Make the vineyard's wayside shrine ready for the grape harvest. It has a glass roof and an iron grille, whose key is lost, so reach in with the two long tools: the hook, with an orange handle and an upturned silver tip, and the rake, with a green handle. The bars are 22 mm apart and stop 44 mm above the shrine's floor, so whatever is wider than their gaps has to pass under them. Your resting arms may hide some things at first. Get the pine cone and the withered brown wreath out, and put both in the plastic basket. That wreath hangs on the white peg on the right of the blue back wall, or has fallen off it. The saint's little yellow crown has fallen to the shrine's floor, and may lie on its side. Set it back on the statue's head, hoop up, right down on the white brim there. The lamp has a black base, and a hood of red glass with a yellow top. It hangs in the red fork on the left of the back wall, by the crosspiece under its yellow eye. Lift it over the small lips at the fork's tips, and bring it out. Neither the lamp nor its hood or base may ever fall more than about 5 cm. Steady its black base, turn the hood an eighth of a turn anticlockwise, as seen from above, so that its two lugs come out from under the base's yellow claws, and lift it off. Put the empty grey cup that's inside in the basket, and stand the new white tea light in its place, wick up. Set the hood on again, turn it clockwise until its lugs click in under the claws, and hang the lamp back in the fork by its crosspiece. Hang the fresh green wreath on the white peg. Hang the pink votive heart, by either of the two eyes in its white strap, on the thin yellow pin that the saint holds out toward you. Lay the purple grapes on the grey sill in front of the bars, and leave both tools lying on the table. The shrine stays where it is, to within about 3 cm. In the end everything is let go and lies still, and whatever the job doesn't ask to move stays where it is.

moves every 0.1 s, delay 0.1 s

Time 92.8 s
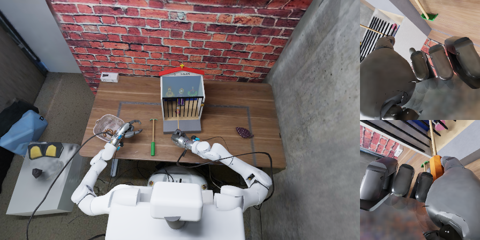C563 R506820394498551586600500503024e613779305 L440829405588541525473500596038e390780283

R500479517507500501490
R501487510505500500490
R502495505
R502499502
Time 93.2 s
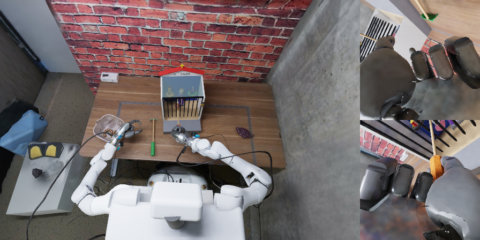C563 R505814399498545589600500503024e612778306 L440829405588541525473500596038e390780283

R502500502
R502500502
R501500501
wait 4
R500500506
R500500512
R499500515
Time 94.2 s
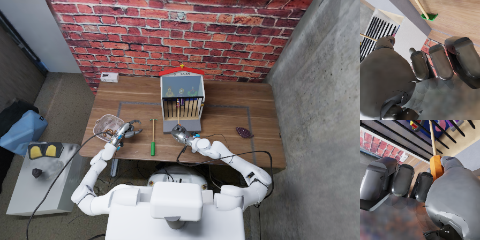C563 R506814401498544590600499502024e612778307 L440829405588541525473500596038e390780283

R497500514
R496501512
R496502511
R496502511
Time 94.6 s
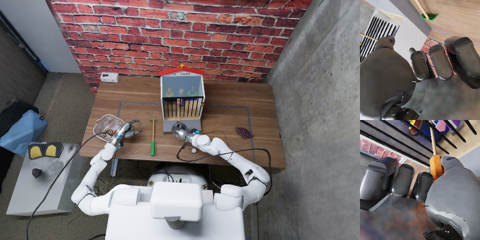C563 R506815406499544590600499502024e610778310 L440829405588541525473500596038e390780283

R497502511
R497493509495499500490
R497486507489499500490
R497475509487500500490
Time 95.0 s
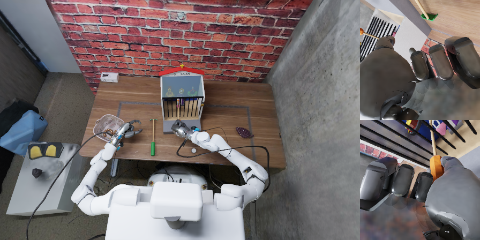C563 R506816409498550587600499503024e608777314 L440829405588541525473500596038e390780283

R499470511487500499490
R499470510487500499490
R499471510486500499490
R499482502492500500490
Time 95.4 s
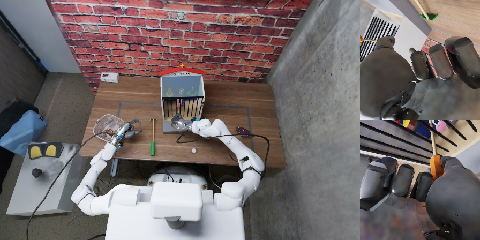C563 R506807411499567575600498503024e603772325 L440829405588541525473500596038e390780283

R499491496
R500501488e510495496
R501503486e512494495
R502504487
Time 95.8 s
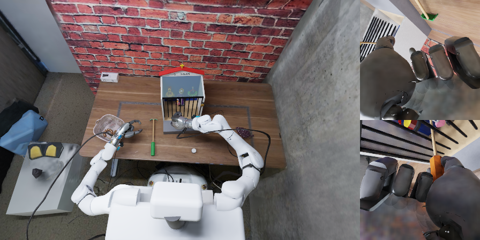C563 R506804410498570572600499503024e602769328 L440829405588541525473500596038e390780283

R500503486
R500507484502500500490
R501511482505500501490
R502519478509500501490
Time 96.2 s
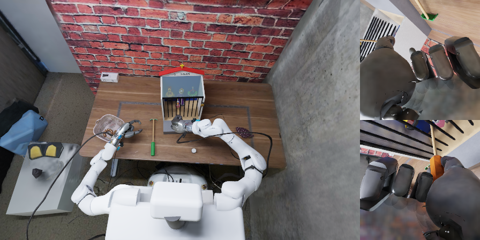C563 R506806405499568574600499503024e606770324 L440829405588541525473500596038e390780283

R502525474512500502490
R500529470512499502490
R500532467511498501490e520511459
R499522478506499501490
